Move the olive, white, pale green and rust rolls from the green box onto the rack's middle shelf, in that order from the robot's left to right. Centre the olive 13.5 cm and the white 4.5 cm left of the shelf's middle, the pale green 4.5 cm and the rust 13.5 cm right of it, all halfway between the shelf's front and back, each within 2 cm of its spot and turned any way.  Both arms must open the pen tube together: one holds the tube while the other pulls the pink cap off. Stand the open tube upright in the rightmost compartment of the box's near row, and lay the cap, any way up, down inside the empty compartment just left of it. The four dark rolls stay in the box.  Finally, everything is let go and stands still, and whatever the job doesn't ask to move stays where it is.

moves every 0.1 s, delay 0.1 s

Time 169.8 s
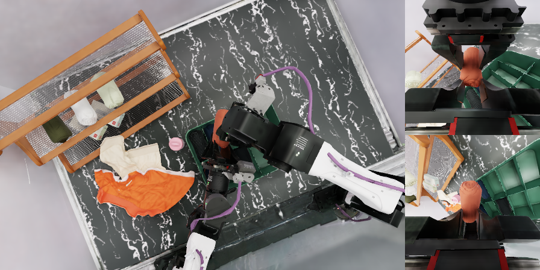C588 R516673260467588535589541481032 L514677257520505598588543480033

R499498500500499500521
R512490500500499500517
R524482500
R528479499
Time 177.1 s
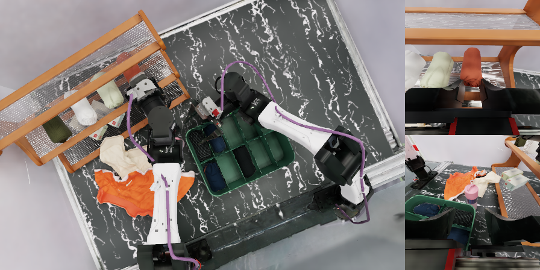C588 R491697258421510440440503580075 L455677298447513584585501553033

L499512498
L499512497
L499511497499500501533
L499510497499500501533
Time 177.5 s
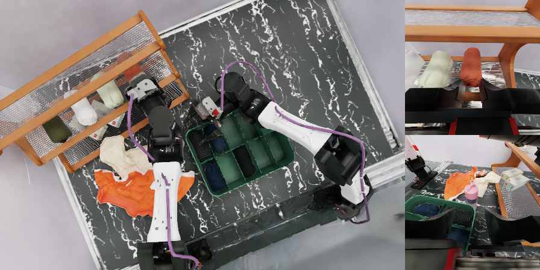C588 R491697258421510440440503580075 L455677299447512584585500553037

L499510497499500501525
L499511496
L504511489
L509509481
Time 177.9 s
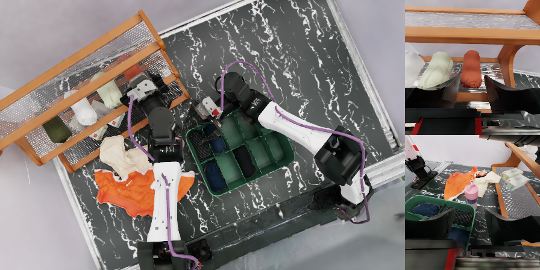C588 R491697258421510440440503580075 L455678298447511584585500553065

L517502471
L524488463
L523487464
L524485463499500500500
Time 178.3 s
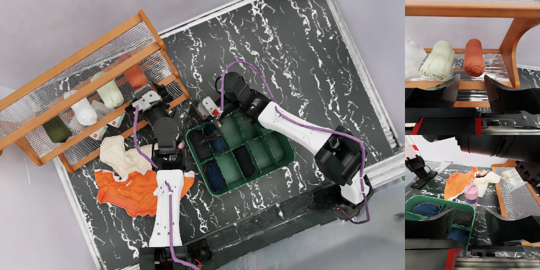C588 R491697258421510440440503580075 L459680290448513585585501552065

L522485461500501500500
L516487464
L514484463500505500500
L512483464501509500500
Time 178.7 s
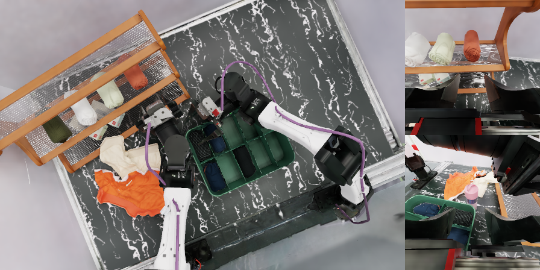C588 R491697258421510440440503580075 L465679281451514586587502550065

L510489464499514500500
L510490469499518500500
L506491476499519500500
L505496479498519501500
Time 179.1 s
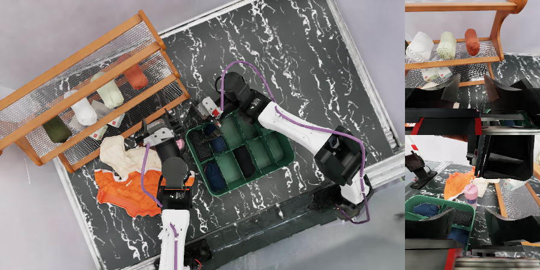C588 R491697258420510440440502580075 L466677272460514591591500541065

L507499482497520501500
L509500483496520502500
L508500484496520502500
L508500484496520502500
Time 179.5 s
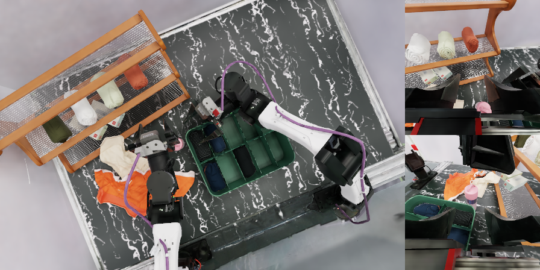C588 R491696258420510440440502580075 L465676266476515596597500525065

L507502485497520502500
L507503485497520501500
L508503484497520501500
L509502484497520501500
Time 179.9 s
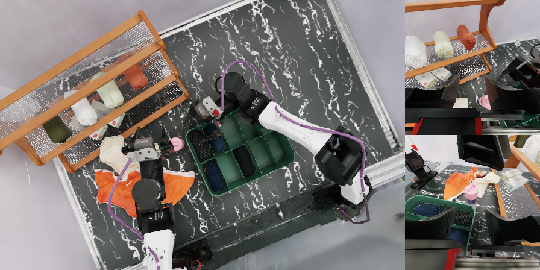C588 R491696258420510440440502580075 L464677263490517598600499510065

L510501484497520502500
L510501484497520502500
L510504483497521502500
L509504482497521501500
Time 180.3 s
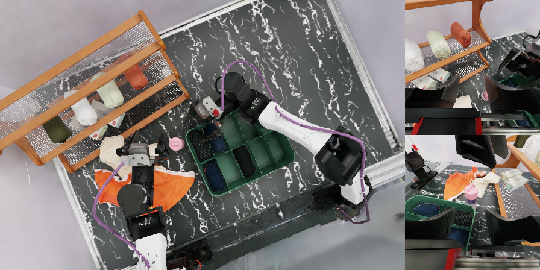C588 R491696258420510440440502580075 L463678260505519598600499495065

L510504481497521501500
L511504481497521501500
L512504481497522501500
L512504481498522501500
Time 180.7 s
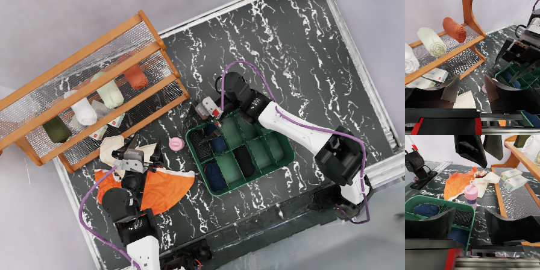C588 R491696258420510440440502580075 L462680256520521596598499480065

L512505480498523502500
L512506480498523502500
L512508479498524502500
L512510478497524501500
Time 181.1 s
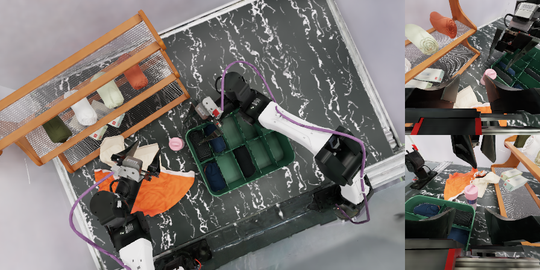C588 R491696258420510440440502580075 L463682251534523591594499465065

L513511478497523501500
L514512478498522501500
L515513479498520500500
L515514479498518500500
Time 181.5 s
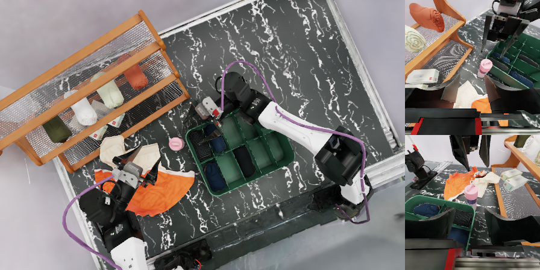C588 R491696258420510440440502580075 L463686245548526584587500450065

L515514482498517499500
L515513483499516499500
L515515487499516499500
L515517488499516498500
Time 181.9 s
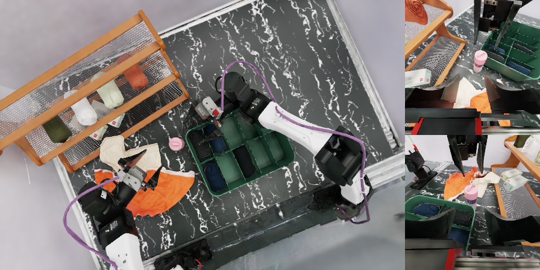C588 R491696258420510440440502580075 L466693241559529576579500439065

L516519494500515498500
L517519497500513497500
L517516499501511497500
L516510501502510497500
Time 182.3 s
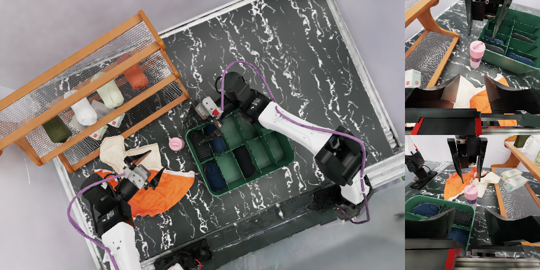C588 R491696258420510440440502580075 L466701240564531570574499433065

L516504501502509497500
L514501502502508497500
L513499502502507496500
L512498503502507496500
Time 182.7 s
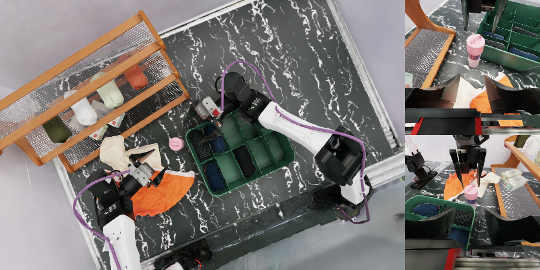C588 R491696258420510440440502580075 L468706241567532567571499429065

L512499503502507496500
L512498504503507496500
L512497504503506496500
L511494502503506496500
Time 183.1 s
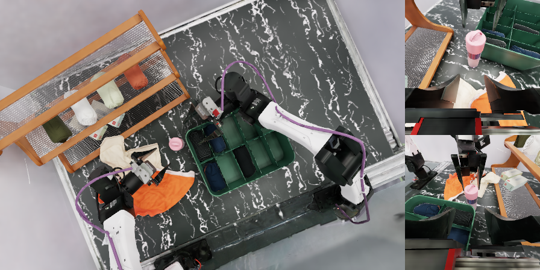C588 R491696258420510440440502580075 L469709241569532565569499428065

L510491502503505496500
L510490501502505496500
L510490501502504496500
L510490501502504496500
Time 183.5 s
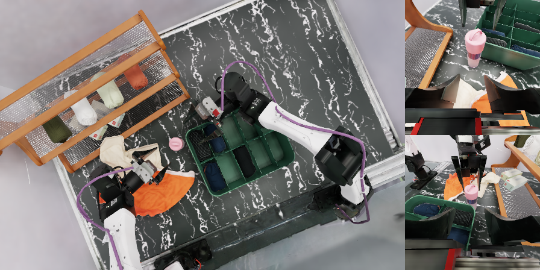C588 R491696258420510440440502580075 L469709242569532565568499427065

L510491500502504496500
L508492500501504496500
L506493499501503497500
L504496498
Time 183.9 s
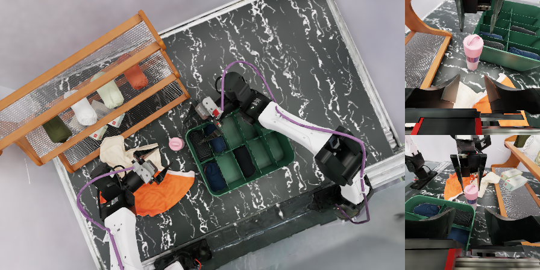C588 R491696258420510440440502580075 L471707243572529563566500425065

L503501497
L502502497
L501503498
L500502499
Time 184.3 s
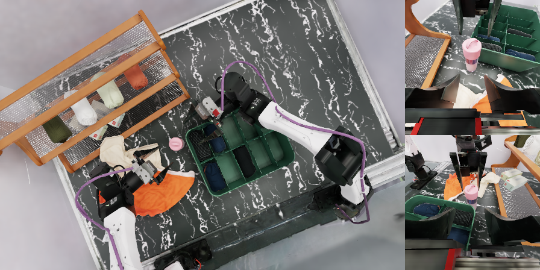C588 R491696258420510440440502580075 L472706242573528562565499424065

L500502499
L500502499
L500502500
L500502500
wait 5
R490502493500500500494 L507507506499503500500
R482502487500500500494 L514511512499506500500
R481502487499500500495 L513511513500506500500
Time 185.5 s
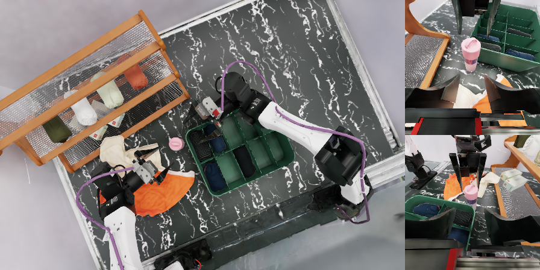C588 R491696258420510440440501580071 L473708242574528561564497423065

R478504485 L510506516502506501500
R479505488 L505500518504504503500
R479508493 L504498519505504503500
R480510495 L504499517505504503500
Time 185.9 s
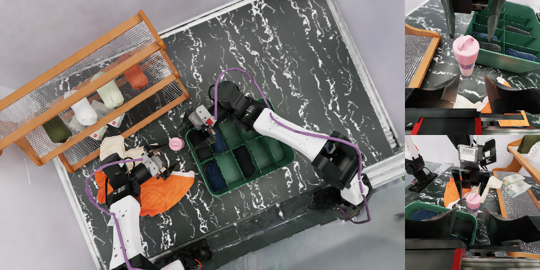C588 R486694252421509439439500579069 L479713245579529555558495419065

R482512495 L504500515503504502500
R486512497498501498500 L500498513503502502500
R487511498 L500497512504502502500
R487511498 L501497510503502502500
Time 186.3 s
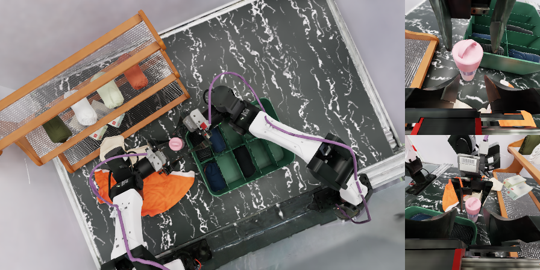C588 R483695250421509440439500579069 L481714247581529552555495417065

R486511498 L501497511503503502500
R486512496 L501498512504503502500
R488511497 L500497509503502502500
R490511499 L500496505
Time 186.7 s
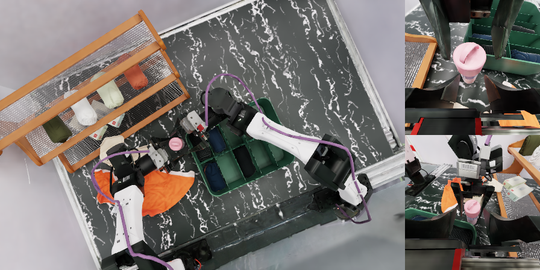C588 R481695249421509440439500580069 L482715249582529550554496416065

R492510501 L498495505
R493510502 L498495505
R494511502 L497495505
R494511502 L497495505
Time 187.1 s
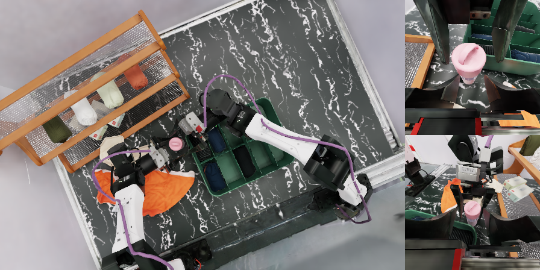C588 R480695248421509440439500580069 L482715249582529550553496415065

R495510501 L498495504
R497507500 L499497502
R498501499
R499497499
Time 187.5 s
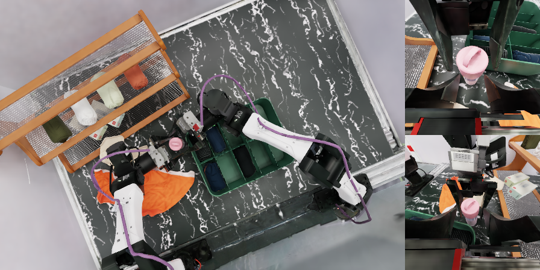C588 R479699249421510440440503580069 L482714251582528550553498415065

R499497500
hold
hold
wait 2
L500499500501500500460
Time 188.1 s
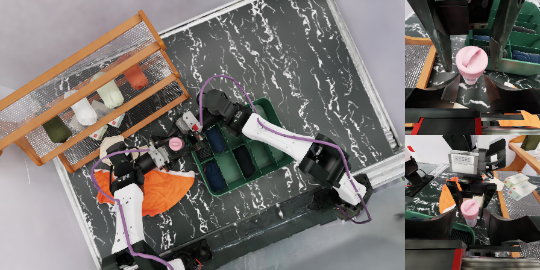C588 R478698249421510440440502580069 L482714251582529550553498415065

L500499501501500500460
R501499500500500500460 L500500500501500500460
R501499500500500500460 L500500500500500500463
R501499500500500500460 L500500500500500500462
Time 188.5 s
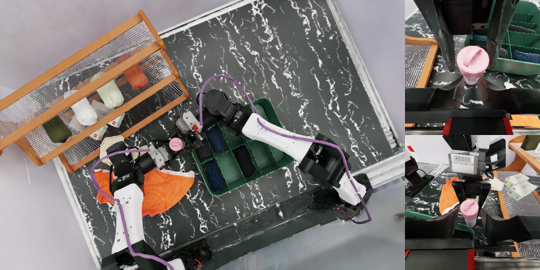C588 R478698249421510440440502580050 L482714251582529550553498415038

R500499500500500500460 L500500500500500500462
R500499500500500500460
R500498500500500500460
R500496500
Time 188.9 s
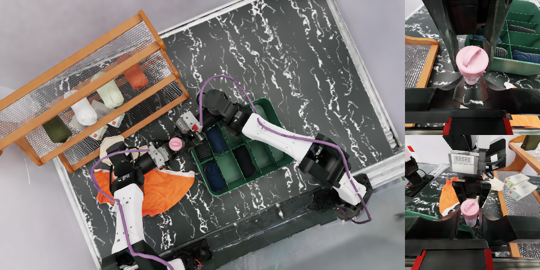C588 R478698249421510440440502580043 L482714251582529550553498415038

R500494500
R500487500
R500481500
R500474500
R501468500
R506460504
R511453508502500502490
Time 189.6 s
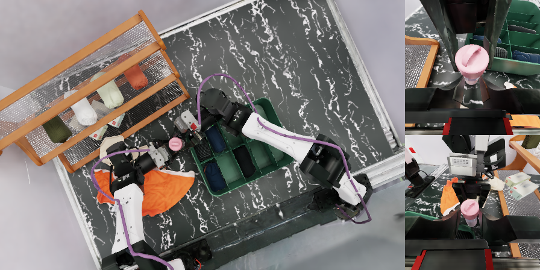C588 R478697249421511440440505580043 L482714251582529550553498415038

R523455515503501502490
R533461522503501502490
R538471526503502501490
R537483517503505496490
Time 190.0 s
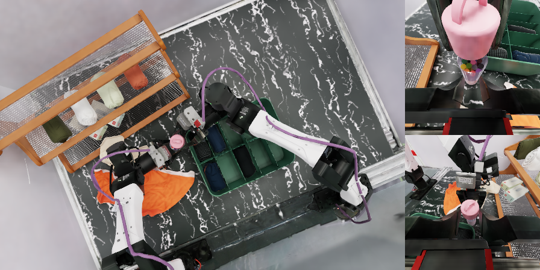C588 R483686254419511442442502582043 L482714251582528550553498415038

R532492504503508491490
R527496490505510487490
R524496486508513486490
R526499484511513484490
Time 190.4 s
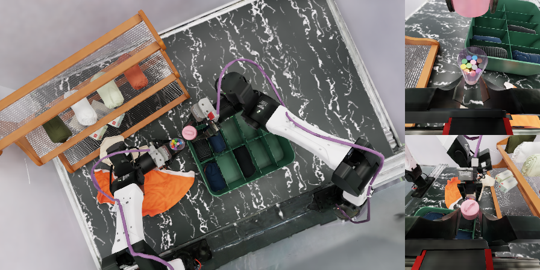C588 R491684256415520451451504587043 L482714251582528550553498415038

R529505483512513482490
R536511486514513479490 L500500500500500500526
R542516487514512478490 L500499500500500500526
R549519488515511477490 L500499500500500500525
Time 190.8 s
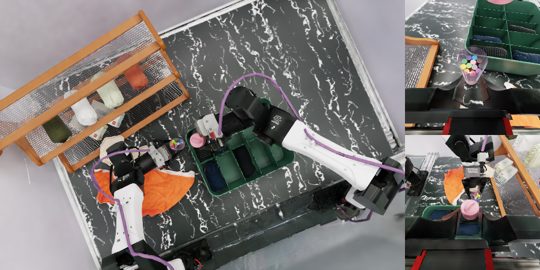C588 R498683251415539465462500593043 L482714251582528550553498415060

R554519489516509476490
R544516492512506481490
R545515492512504482490 L500496500
R548517492512503481490 L500492500
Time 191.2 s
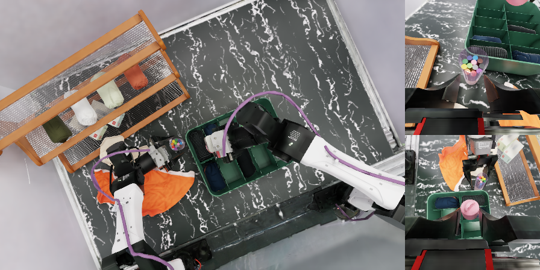C588 R509685248421557478469494595043 L482714251582528550553498415063

R547517491511503482490 L500491500
R549513490512501482490 L500487501
R551511490513501482490 L500483501
R550512491512500482490 L500481501
